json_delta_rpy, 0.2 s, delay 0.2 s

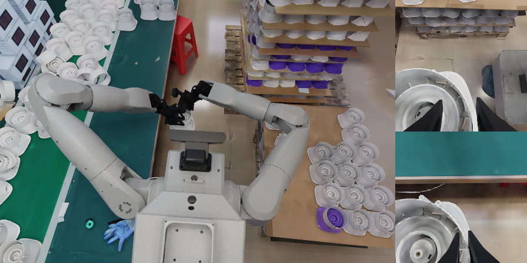R 561 116 417, 0 64 -77, 100 0 -1, 9. L 462 89 428, -1 -65 -76, -100 1 0, 35. Camera -187 -15 1496, 49 2 -87, 5 -100 1

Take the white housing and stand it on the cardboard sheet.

{"right": {"position": {"x": 2.2, "y": -6.3, "z": -7.5}, "rotation": {"roll": -0.2, "pitch": -0.2, "yaw": -1.7}, "grip": 0.00}, "left": {"position": {"x": 2.4, "y": 8.5, "z": 22.8}, "rotation": {"roll": -0.1, "pitch": -0.3, "yaw": 3.1}, "grip": 0.40}}
